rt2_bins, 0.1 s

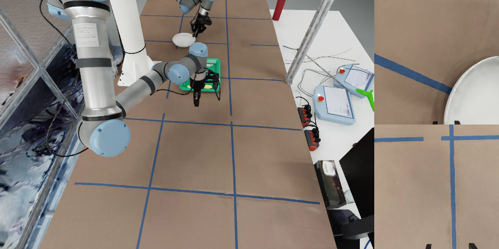R 404 -371 160, 0 -1 -100, 0 -100 1, 47. L 338 446 34, -33 -16 -93, -84 -39 37, 23. Camera 435 -1116 982, -7 58 -81, 100 9 -2

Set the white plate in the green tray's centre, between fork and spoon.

0 128 128 128 128 128 128 120 128 128 128 128 128 128 189
